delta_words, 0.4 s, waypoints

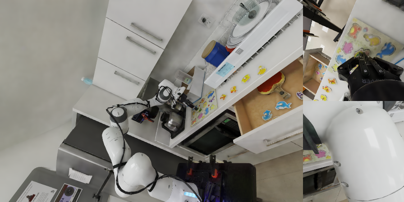R -256 530 1068, -15 97 -18, -4 18 98, 12. Camera 567, -32 16 93, 46 89 0

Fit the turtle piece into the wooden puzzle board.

R down 5 near 1 tipaway 0 close 12
